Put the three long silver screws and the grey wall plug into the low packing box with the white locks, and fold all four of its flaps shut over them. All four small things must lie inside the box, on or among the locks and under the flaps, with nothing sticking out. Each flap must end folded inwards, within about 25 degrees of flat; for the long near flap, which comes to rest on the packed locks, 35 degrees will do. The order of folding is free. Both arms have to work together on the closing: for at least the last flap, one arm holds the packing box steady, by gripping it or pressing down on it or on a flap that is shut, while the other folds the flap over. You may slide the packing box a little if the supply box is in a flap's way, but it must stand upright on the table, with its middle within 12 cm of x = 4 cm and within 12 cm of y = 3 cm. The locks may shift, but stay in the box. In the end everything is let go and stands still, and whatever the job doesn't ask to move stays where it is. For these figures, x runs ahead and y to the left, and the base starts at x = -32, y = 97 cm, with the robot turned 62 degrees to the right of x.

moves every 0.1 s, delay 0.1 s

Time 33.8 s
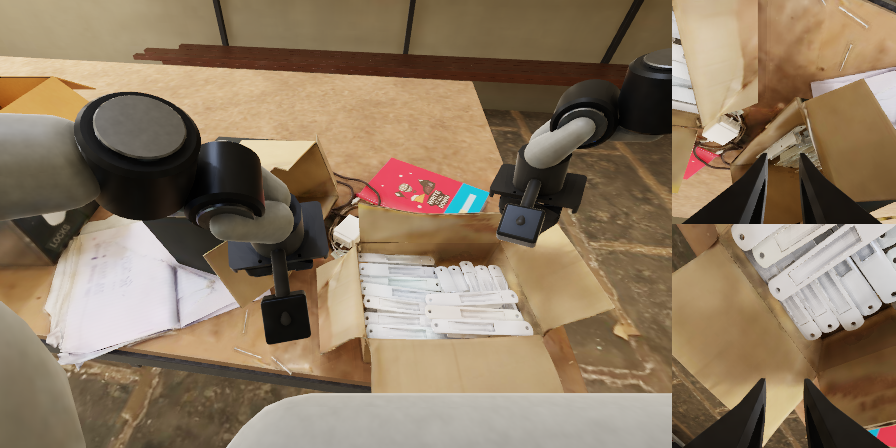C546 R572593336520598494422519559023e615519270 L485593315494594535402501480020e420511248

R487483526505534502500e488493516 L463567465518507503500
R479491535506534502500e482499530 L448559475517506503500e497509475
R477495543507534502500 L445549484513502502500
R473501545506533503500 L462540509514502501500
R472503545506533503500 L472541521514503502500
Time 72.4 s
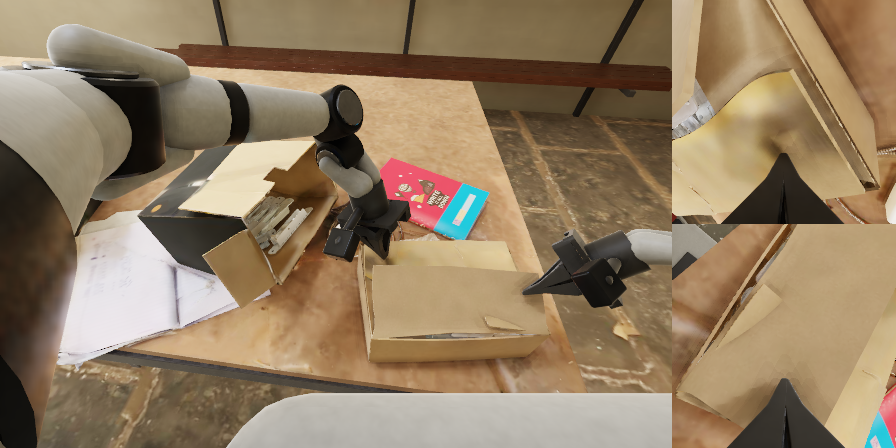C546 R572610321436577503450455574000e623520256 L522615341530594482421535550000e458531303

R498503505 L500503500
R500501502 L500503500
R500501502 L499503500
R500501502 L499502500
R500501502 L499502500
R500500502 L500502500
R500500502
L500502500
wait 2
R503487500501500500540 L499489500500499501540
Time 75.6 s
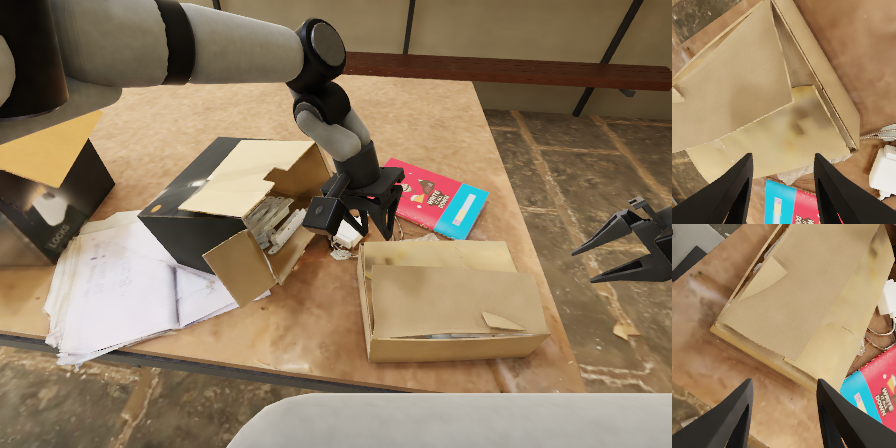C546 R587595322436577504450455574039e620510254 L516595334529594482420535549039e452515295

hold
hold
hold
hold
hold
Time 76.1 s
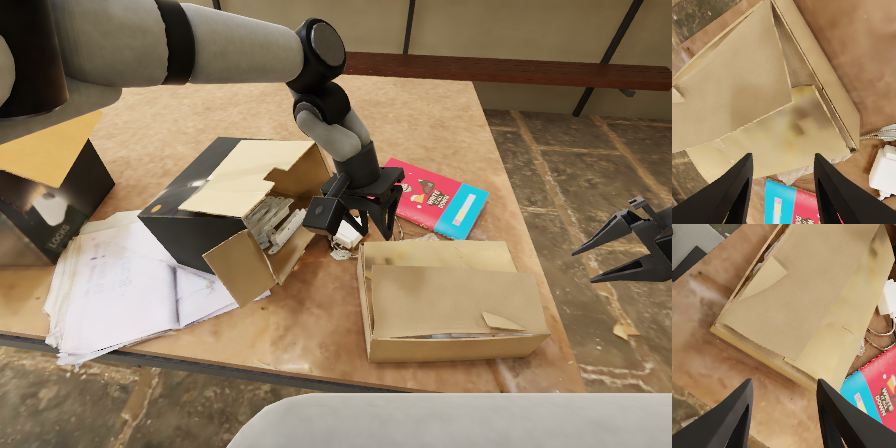C546 R587595322436577504450455574039e620510254 L516595334529594482420535549039e452515295

done
